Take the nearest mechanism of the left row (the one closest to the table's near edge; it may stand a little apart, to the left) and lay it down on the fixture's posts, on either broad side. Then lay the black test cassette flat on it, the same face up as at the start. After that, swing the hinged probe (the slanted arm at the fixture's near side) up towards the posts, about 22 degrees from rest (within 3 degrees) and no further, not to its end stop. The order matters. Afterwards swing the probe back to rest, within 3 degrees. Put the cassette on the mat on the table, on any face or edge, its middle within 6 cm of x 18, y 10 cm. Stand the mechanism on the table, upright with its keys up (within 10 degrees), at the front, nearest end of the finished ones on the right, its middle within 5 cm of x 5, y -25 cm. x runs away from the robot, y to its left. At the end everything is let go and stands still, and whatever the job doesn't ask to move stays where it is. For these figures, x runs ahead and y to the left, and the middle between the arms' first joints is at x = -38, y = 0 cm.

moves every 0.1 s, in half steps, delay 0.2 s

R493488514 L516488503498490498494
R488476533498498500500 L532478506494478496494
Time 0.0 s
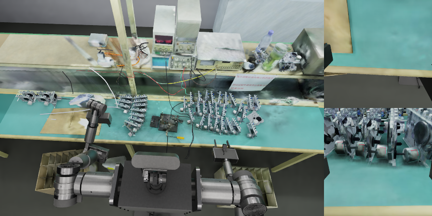C559 R604814369505534594600502494080e605793217 L393814398497600501600503495080e385792341

R483464547498496500500 L549470511492472494489
R479458553500494498500 L557466513490468495490
R479454557500496498500 L559462515490466495488
R479454555500496498500e473544586 L559462515492468492490e544464538
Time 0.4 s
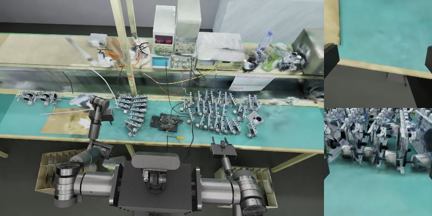C559 R600811374503538593600502496080e603798225 L399810400499600496599501512068e392788346

R477450557502496500500 L559462515492468492487e538462534
R479454555500496502500 L553462513490468495490
R479452555500496500500 L557462513490468495488
R479452555500496498500 L559462513490468495490
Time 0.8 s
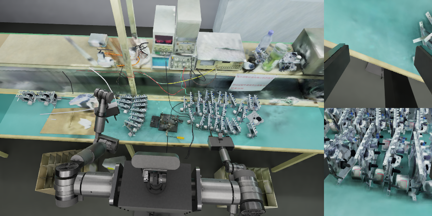C559 R595803385500540592600501500080e599806242 L411802403505599490593499537050e403781353

R477452557500494500500 L559462513490468495488e531462524
R477454557500494500500 L559462513492468492490e523462523
R481456551e477508593 L545466511492472494489
R481460545500498500500e475502586 L545468509492474496492
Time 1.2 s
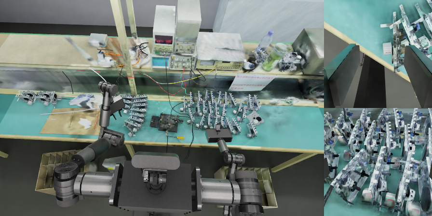C559 R590795395497541591600500504080e596811261 L423794405512598485580499559034e413773359

R489476527 L526482505496486498500
R499486512 L508496500e490498505
R502496504 Le484502503
R502498502 L496502498
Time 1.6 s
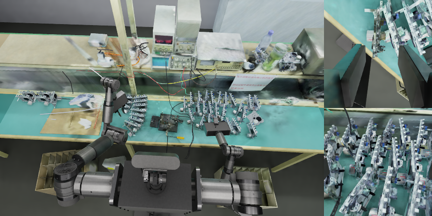C559 R586789402495541591600500505080e593812274 L431789407517597484571499570026e418767361

hold
R504498502
hold
hold
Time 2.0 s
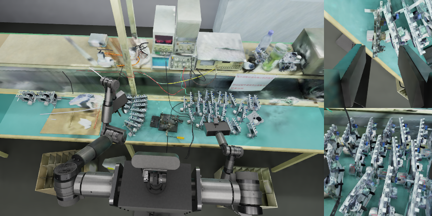C559 R586789402495542591600500505080e593812274 L430789407517597484571499570025e416767361

hold
L509544489494502494500e489526487
L530626462483508483500e469572456
L529642446479508481500e465582446
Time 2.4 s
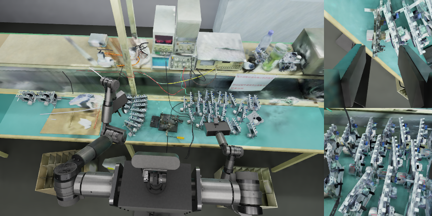C559 R586789402495542591600500505080e593812274 L431790407518597483572499570025e415769360

L508576463486502493500e480544469
L497518490
hold
hold
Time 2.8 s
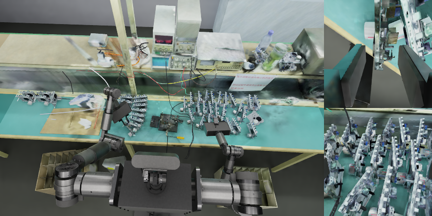C559 R586789402495542591600500505080e593812275 L435810400526592472574500567025e411780353

hold
R484504505496496500500e499500512
R441512519490486503500e487498545
R390514536484476505500e473492582
R348508541478466503500e462484614
R328494534476458497500e455472631
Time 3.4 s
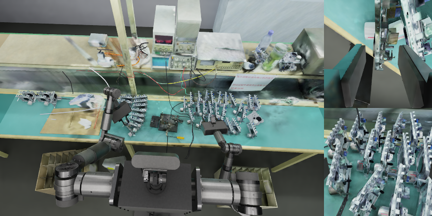C559 R578792405489547587599502512080e591811282 L435810400526592472574500567025e411780353

R331482522477458491500e455460631
R352474508483462487500e459454617
R390474498487468485500e467458590
R436480498493482490500e479470557
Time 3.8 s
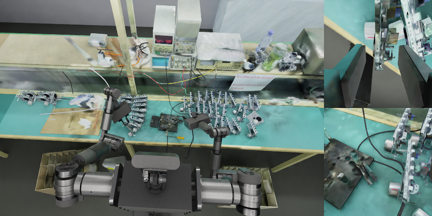C559 R544794409468564570592503540080e583806305 L435810400526592472574500567025e411780353

R474486501500494496500e491488523
R494496500
hold
hold
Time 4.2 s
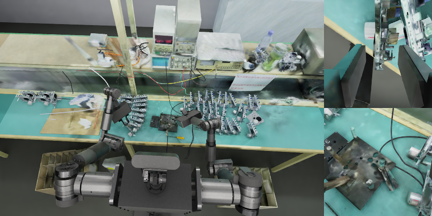C559 R532790409464569563587499550080e579801316 L435810400526592472574500567025e411780353

hold
L502512496e498510492
L503534486e493524480
L503540482e493528476
L499524488e495516486
L500506496
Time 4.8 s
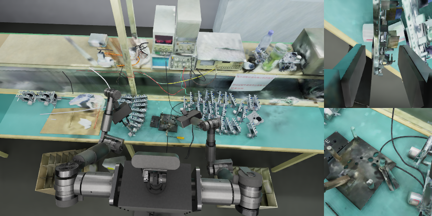C559 R532790409464569563586499550080e579801316 L436814399526593473574499567025e410782352

hold
hold
hold
L502502502500500500487
L504502504500500500487
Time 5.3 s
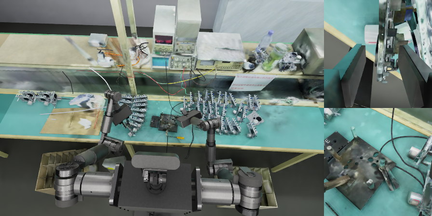C559 R532790409464569563586499550080e579801316 L436816398526592472574500567025e410783350

L502500502500500500483
L500500500500500500486e482500503
Le482502503
L494500502
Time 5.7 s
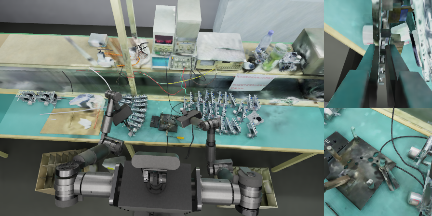C559 R532790409464569563586499550080e579801316 L437816398526592472574499567005e409783350

L500500502
L496488492
L487476483
L485454483e470496508
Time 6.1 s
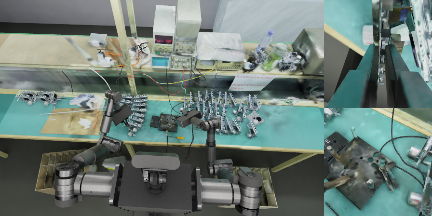C559 R532790409464569563586499550080e579801316 L436816398525593472574500567005e407783351

L485434483502498500496e465488516
L484416497512498495496
L494402506517496489496
L519406511523494485496
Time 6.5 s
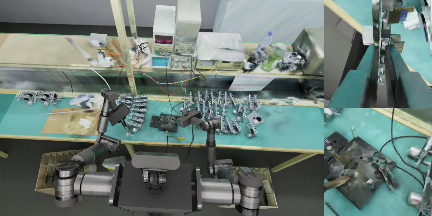C559 R532790409464569563586499550080e579801316 L433805394527593473573498568005e404782352

L541414516527492480496e491484515
L559430515527492480496e488494509
L563446516527494482496
L573450514527494480496
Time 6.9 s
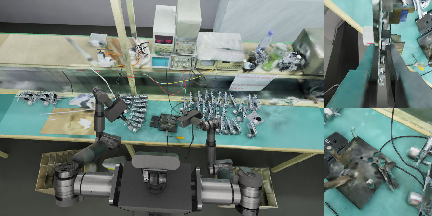C559 R532790409464569563586499550080e579801316 L439786396540591491568478570005e406778355

L577450512527494480496e500508494
L579450510527494480496e486510497
L571454512527494482496
L567458508523494485496
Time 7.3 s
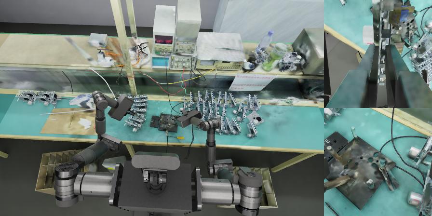C559 R532790409464569563586499550080e579801316 L455773400553584513558453566005e408779355

L562462504521494485496e492508494
L536480500512500491496e478506499
L502504498
L500502498
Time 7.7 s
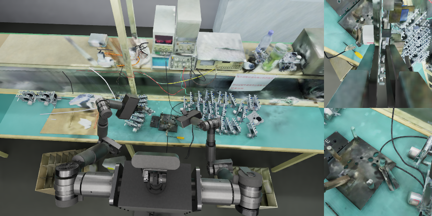C559 R532790409464569563586499550080e579801316 L468764403561573529548436560005e409781353

hold
hold
hold
hold
hold
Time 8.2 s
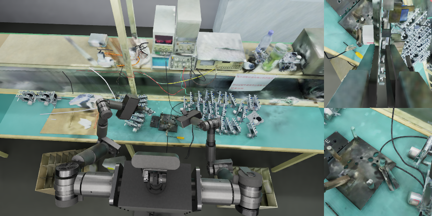C559 R532790409464569563586499550080e579801316 L468764402561573529549436559005e407781353

hold
L502502502e500502498
L509506510500496496496e500506494
L517512517500494494496e497514488
L523522523502494492496e497520480
L530528528503492490496e497528474
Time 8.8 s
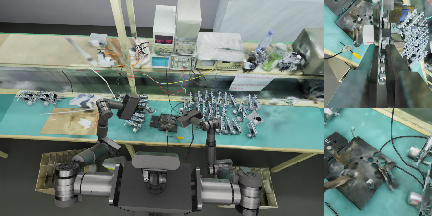C559 R532790409464569563586499550080e579801316 L470765404562572531546434560005e407782352

L532536532503490488496e496532468
L532542538503488488496e494536462
L532550540505488488496e494538458
L534554540507488490496e493540452
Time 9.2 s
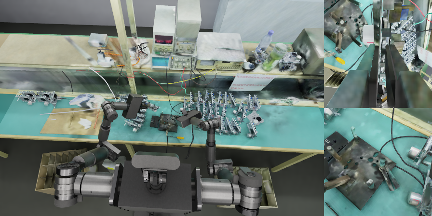C559 R532790409464569563586499550080e579801316 L476770412566565538535429561005e406788347

L532560538509486489496e493540448
L530562534511488489496e493542442
L528568526514490491496e493540438
L527566520516490493496e492540436
